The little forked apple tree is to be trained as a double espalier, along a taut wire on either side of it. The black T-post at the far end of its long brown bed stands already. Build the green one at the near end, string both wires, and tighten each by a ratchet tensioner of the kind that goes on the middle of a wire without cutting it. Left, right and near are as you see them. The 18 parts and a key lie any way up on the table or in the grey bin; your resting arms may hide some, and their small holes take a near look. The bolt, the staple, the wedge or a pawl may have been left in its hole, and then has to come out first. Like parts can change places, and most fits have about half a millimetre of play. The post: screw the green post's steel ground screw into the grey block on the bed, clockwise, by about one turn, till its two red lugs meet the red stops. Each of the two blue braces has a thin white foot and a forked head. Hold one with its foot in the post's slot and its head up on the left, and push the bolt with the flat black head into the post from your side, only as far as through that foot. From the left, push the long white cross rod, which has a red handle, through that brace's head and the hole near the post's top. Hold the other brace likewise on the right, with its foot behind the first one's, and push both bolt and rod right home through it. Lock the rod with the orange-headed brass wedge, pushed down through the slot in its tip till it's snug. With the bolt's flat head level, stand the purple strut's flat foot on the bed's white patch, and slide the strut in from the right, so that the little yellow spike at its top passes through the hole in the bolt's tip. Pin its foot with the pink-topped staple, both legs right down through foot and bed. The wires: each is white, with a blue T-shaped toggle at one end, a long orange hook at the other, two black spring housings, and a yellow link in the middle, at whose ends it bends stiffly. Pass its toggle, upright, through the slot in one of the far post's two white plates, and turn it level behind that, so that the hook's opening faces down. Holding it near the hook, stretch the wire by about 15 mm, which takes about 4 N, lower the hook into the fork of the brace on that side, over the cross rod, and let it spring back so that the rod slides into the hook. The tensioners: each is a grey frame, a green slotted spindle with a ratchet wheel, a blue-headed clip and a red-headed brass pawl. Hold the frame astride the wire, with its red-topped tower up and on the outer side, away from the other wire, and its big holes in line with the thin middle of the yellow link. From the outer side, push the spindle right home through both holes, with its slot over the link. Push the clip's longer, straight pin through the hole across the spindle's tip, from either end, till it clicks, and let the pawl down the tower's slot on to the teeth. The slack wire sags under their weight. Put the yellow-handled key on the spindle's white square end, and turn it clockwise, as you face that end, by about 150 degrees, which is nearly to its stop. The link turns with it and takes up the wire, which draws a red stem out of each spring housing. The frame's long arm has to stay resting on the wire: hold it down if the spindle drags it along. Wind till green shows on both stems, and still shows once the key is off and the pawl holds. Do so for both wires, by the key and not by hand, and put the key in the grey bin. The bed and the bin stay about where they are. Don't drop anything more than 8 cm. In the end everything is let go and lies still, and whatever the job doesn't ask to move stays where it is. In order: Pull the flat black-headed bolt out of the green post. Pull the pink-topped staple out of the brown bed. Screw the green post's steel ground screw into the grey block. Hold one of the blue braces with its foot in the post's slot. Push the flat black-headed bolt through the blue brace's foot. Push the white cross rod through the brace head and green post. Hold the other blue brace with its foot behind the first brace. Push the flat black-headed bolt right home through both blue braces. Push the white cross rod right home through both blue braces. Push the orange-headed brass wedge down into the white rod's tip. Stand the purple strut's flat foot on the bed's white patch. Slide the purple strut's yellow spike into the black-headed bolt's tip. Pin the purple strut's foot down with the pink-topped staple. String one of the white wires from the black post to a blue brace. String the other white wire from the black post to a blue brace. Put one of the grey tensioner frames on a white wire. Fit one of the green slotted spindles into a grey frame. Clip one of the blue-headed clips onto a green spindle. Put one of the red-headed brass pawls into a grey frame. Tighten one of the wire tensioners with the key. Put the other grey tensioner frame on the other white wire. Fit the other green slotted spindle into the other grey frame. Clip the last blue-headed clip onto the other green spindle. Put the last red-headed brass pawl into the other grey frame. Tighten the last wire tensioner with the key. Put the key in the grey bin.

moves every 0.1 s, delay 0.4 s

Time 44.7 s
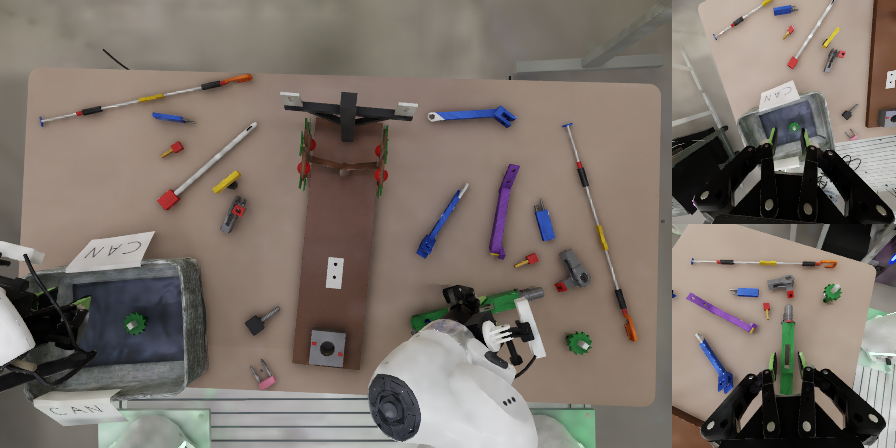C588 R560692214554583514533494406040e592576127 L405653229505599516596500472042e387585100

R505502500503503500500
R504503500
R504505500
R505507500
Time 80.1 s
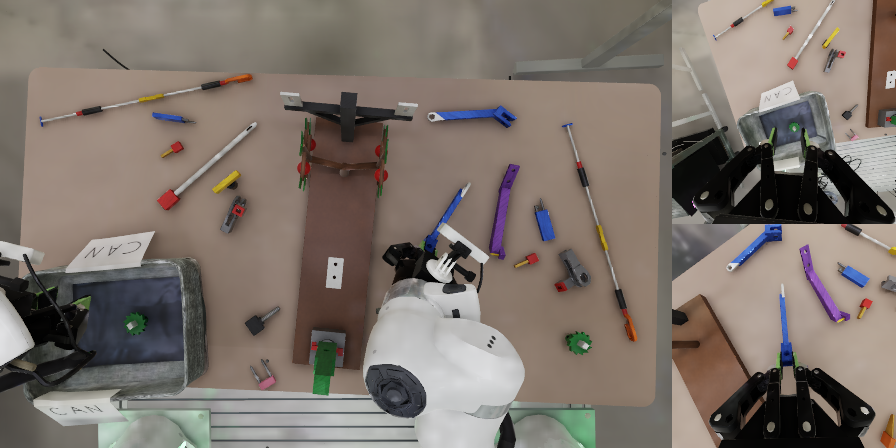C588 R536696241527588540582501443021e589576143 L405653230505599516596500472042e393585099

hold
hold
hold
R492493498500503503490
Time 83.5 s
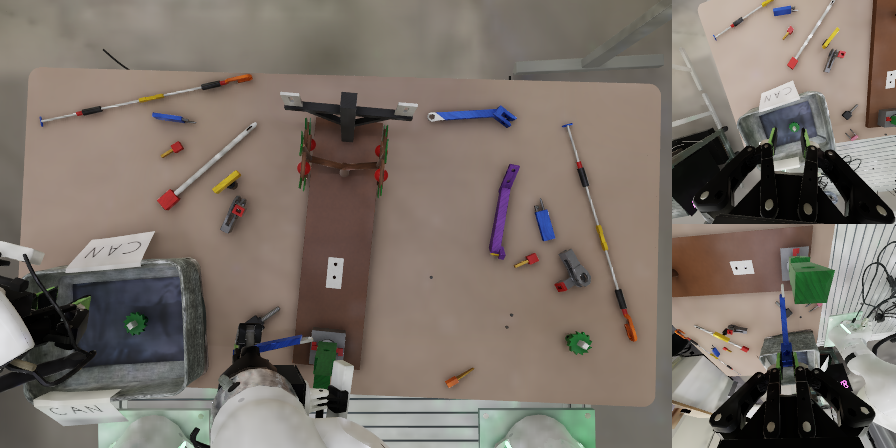C588 R462655206471595505491503400021e584577141 L405653230505599516596500472042e393585099

R502499496
R506499497
R509499499
R508500500
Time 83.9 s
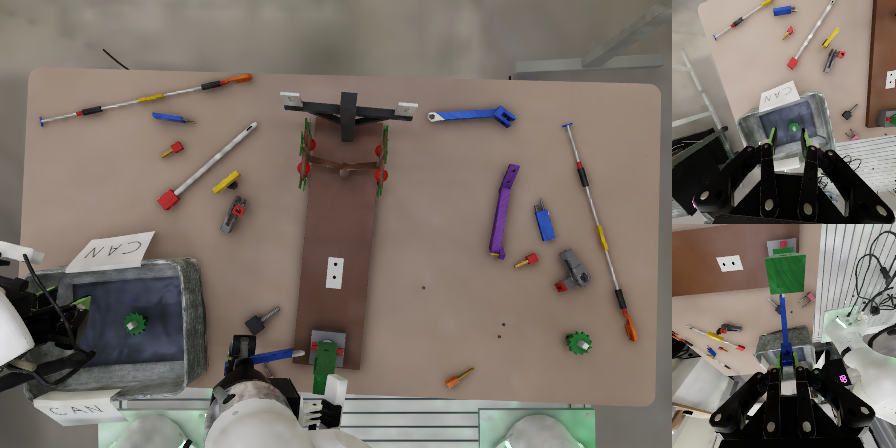C588 R460654203468595504488500401021e584577140 L405653230505599516596500472042e393585099

R504500500
hold
hold
hold
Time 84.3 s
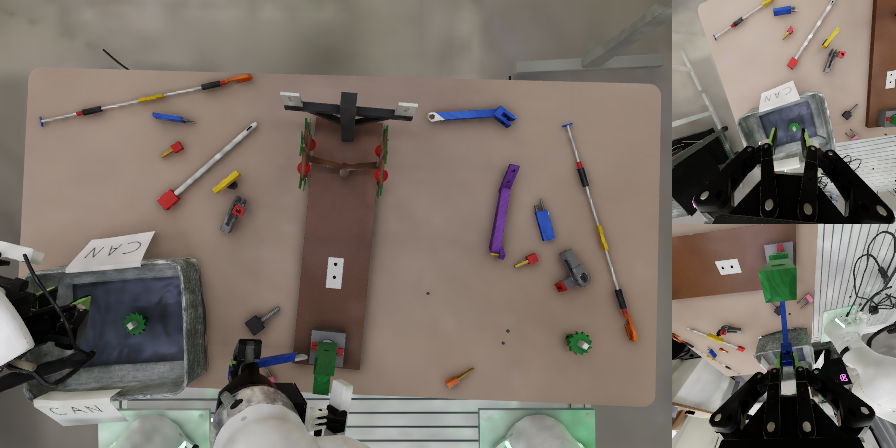C588 R463654202468595504488500401021e585576139 L405653230505599516596500472042e393585099

R504499500
R508500500
R511501500
R511501500
R507501498
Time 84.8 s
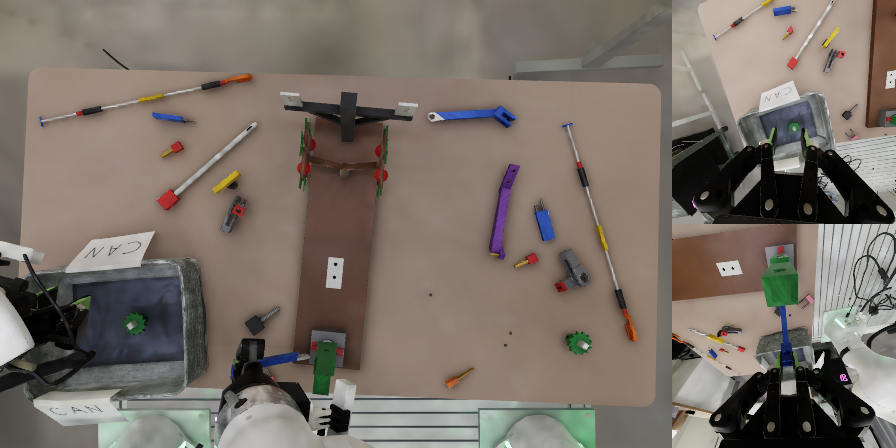C588 R463654202468595504488500401021e586576138 L405653230505599516596500472042e393585099

R504501496
R504501497
R506501498
R508500500
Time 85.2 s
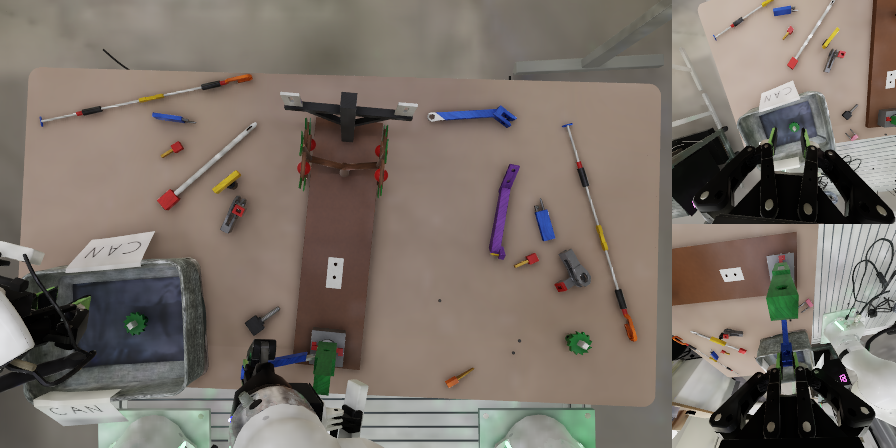C588 R467655201468595504488500401021e588576136 L405653230505599516596500472042e393585099

R508500500
R508501500
R507501500
R504500500
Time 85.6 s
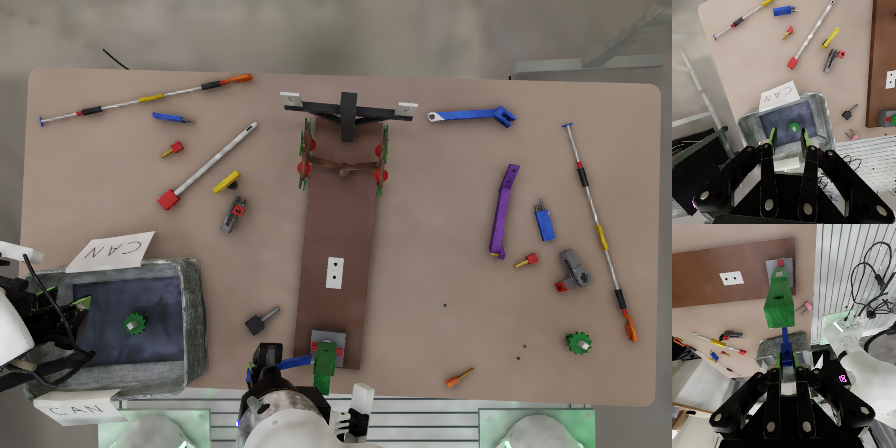C588 R469655200468595504488500401021e590576134 L405653230505599516596500472042e393585099

hold
hold
hold
L500495499
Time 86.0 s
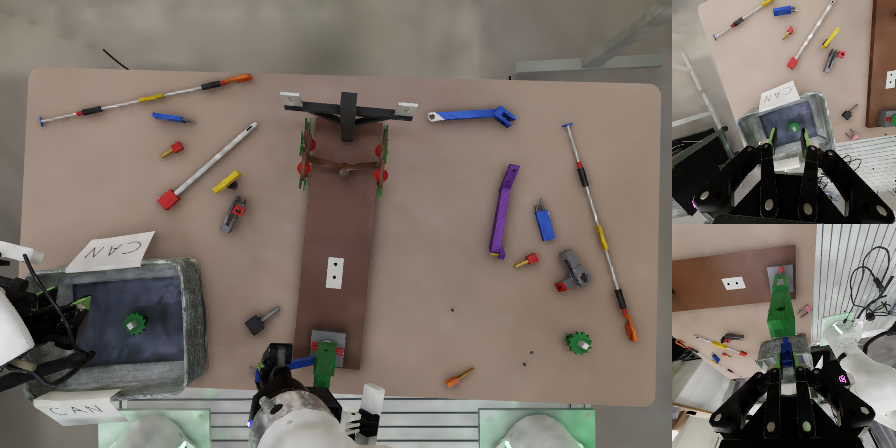C588 R471655200468595504488500401021e591576132 L405653230505599516596500472042e393585099

L500490498
L506490495499494499500
L511493491499488498500
L516501491499484498500
L516506491499482498500
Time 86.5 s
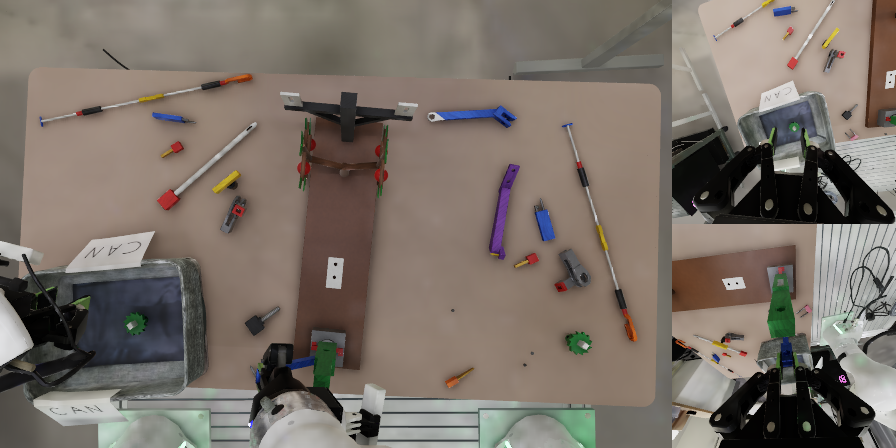C588 R471655200468595504488500401021e591575132 L405651230505599516596500472042e394585098

L515511492498482497500
L515510493498482497500
L515509494499481497500
L515509493499481498500
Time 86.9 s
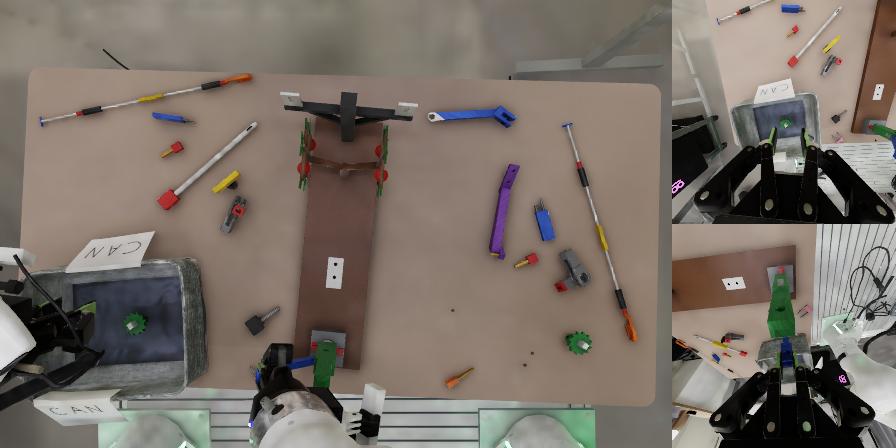C588 R471655200468595504488500401021e591575132 L410651226505599515600496494042e396586097

L515510493499482498500
L515511494499482497500
L515511494499482497500
L514511494499482497500
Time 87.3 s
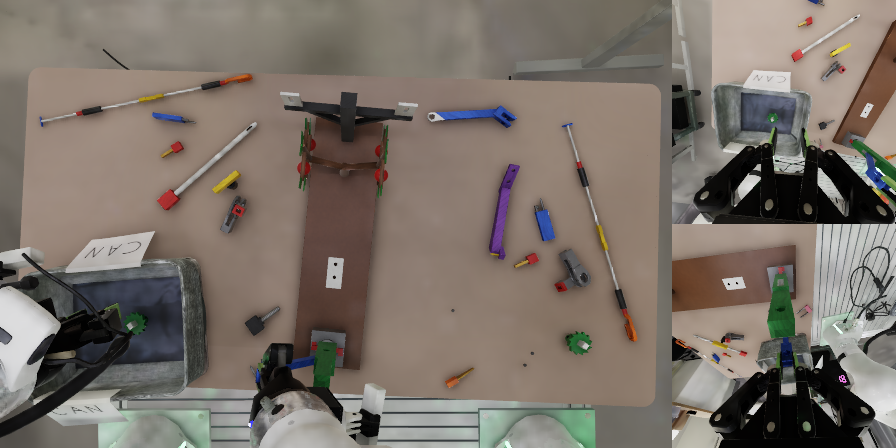C588 R471655200468595504488500401021e591575132 L417655223505599513597492522042e400587096

L513511494499482498500
L513512494499482498500
L513513494499481497500
L514512494499481497500
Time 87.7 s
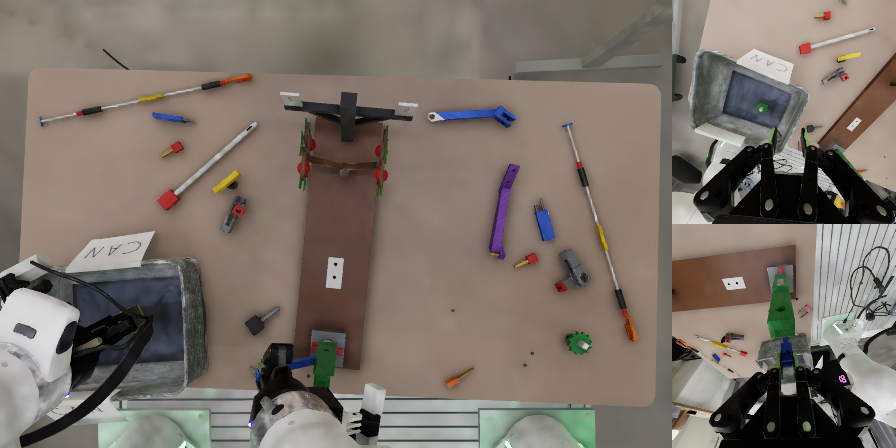C588 R471655200468595504488500401021e591575132 L423659220506599511587489548042e403588094

L513512495499482497500
L513512495498482498500
L513513495499482497500
L512513495499482498500
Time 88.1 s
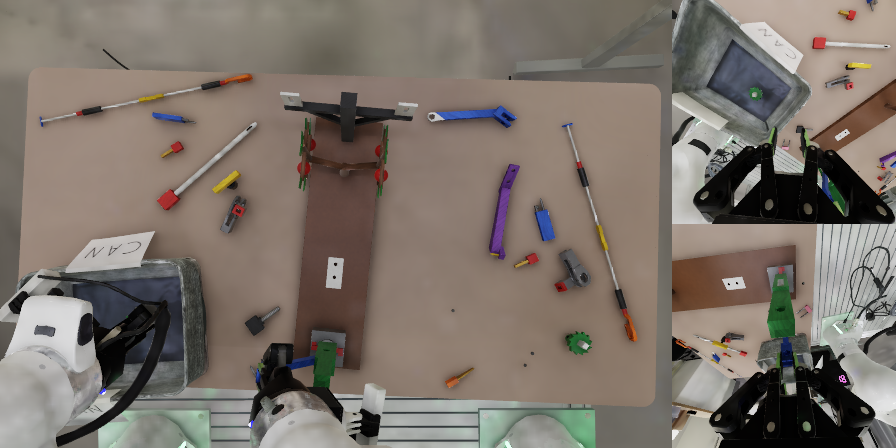C588 R471655200468595504488500401021e591575132 L428664218508599510570488570042e407590093

L512513494499482498500
L512513494499481498500
L512513496499481497500
L511515495499482497500
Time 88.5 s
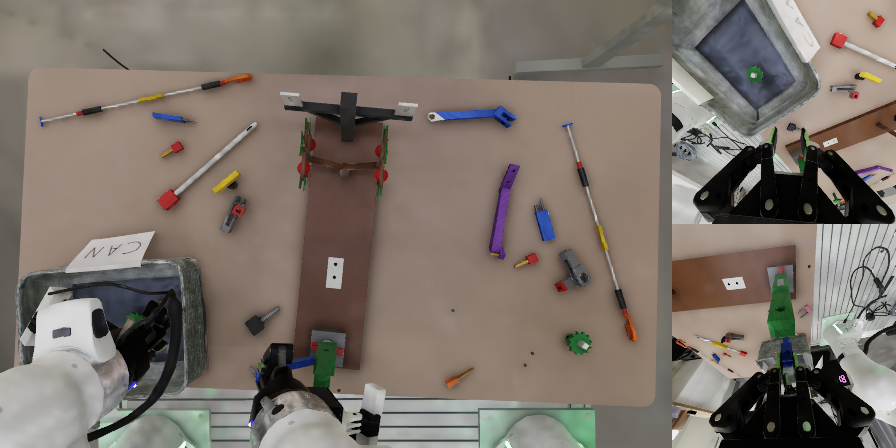C588 R471655200468595504488500401021e591575132 L434669215509599509548488587042e410591092

L511514495499482497500
L511514495499482498500
L511514495499482498500
L511514496499481498500
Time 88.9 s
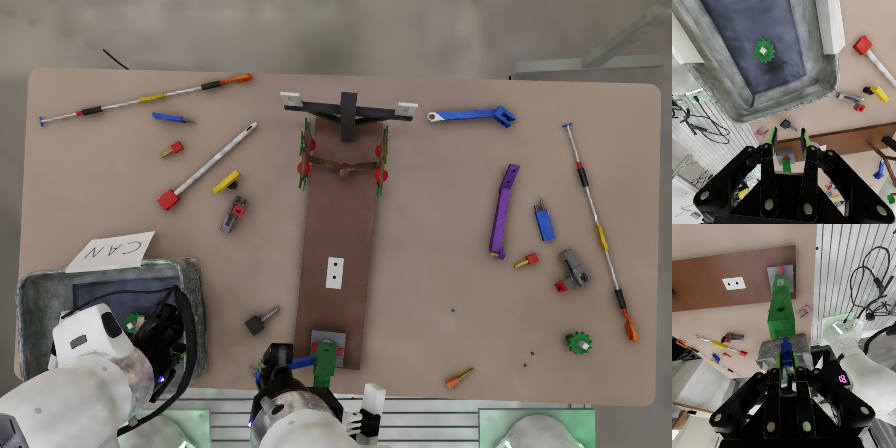C588 R471655200468595504488500401021e591575132 L439675213510599508522490597042e412593090

L511514496499481497500
L511514495499482497500
L511515496499482497500
L510515496499482498500
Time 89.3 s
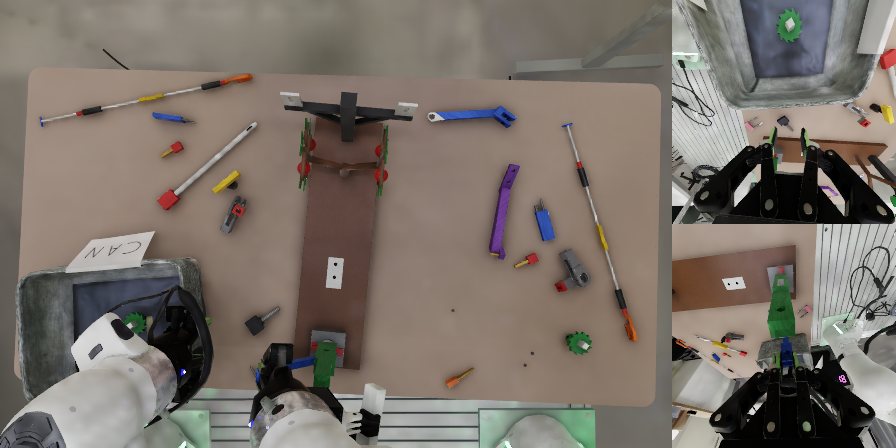C588 R471655200468595504488500401021e591575132 L444681211512599508494493600042e415594089

L510515497499482498500
L510515497499482498500e510509494
L505509498500489499500e508508495
L502508499501493500500
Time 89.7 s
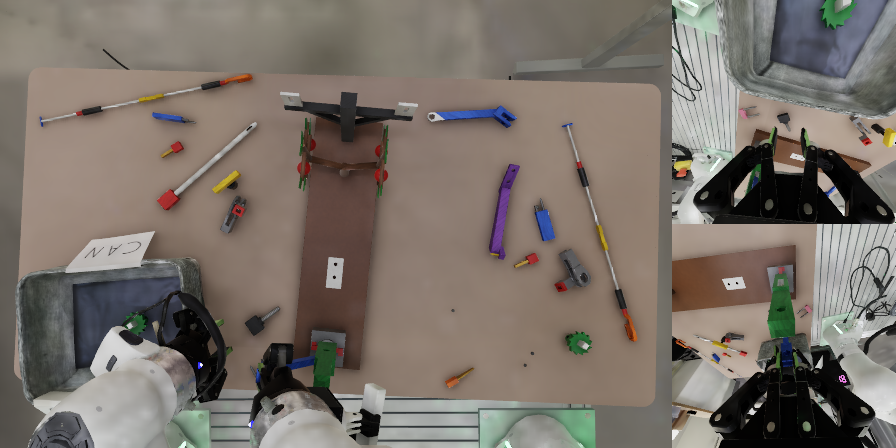C588 R471655200468595504488500401021e591575132 L449687208514599508468497595042e417596088

L503507500500493499500
L504511499500493499500
L503509500500494499500
L501505500500496500500
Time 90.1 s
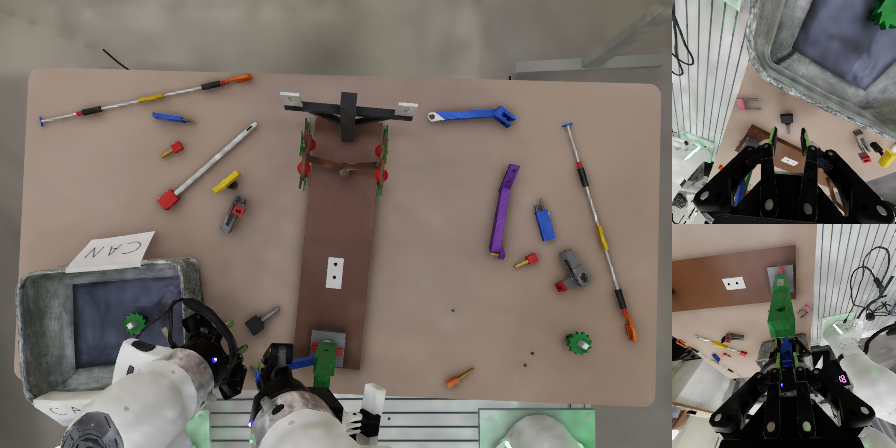C588 R471655200468595504488500401021e591575132 L452691207514599510451499587042e420598087

L500505501
L501506502
L501507502
L500506502e504501501
